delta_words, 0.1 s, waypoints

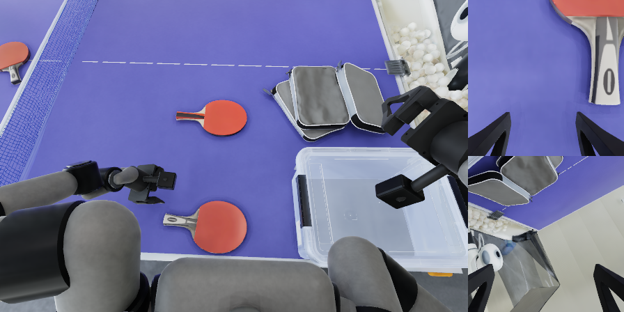R 273 324 213, 3 62 79, -85 -40 34, 89. L -217 714 215, 41 91 -4, -11 1 -99, 58. Camera 775, 0 91 42, 100 0 0

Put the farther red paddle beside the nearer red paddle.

R close 1 L right 15 up 3 away 34 tipnear 1 tipright 1 close 1
